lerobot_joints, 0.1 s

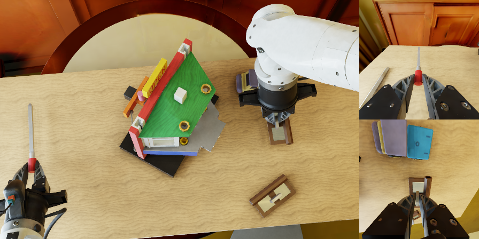R joints -21 -68 -37 -52 155 46 -42, 366 -221 124, -26 -12 -96, -2 -99 13, 6. L joints 87 -38 -19 -80 -59 -32 32, 330 291 110, 85 1 -52, 1 -100 0, 16. Camera 110 14 1064, 29 -4 -96, -12 -99 0
{"right_j1.pos": -20.6, "right_j2.pos": -67.9, "right_j3.pos": -37.1, "right_j4.pos": -52.4, "right_j5.pos": 155.3, "right_j6.pos": 46.1, "right_j7.pos": -42.4, "right_grip.pos": 7, "left_j1.pos": 86.9, "left_j2.pos": -38.5, "left_j3.pos": -19.0, "left_j4.pos": -79.6, "left_j5.pos": -59.0, "left_j6.pos": -31.6, "left_j7.pos": 32.5, "left_grip.pos": 20}

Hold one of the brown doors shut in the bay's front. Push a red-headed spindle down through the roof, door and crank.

{"right_j1.pos": -15.4, "right_j2.pos": -59.2, "right_j3.pos": -37.5, "right_j4.pos": -71.1, "right_j5.pos": 146.1, "right_j6.pos": 35.9, "right_j7.pos": -38.0, "right_grip.pos": 0, "left_j1.pos": 87.0, "left_j2.pos": -33.4, "left_j3.pos": -17.1, "left_j4.pos": -84.8, "left_j5.pos": -49.4, "left_j6.pos": -31.5, "left_j7.pos": 33.4, "left_grip.pos": 0}
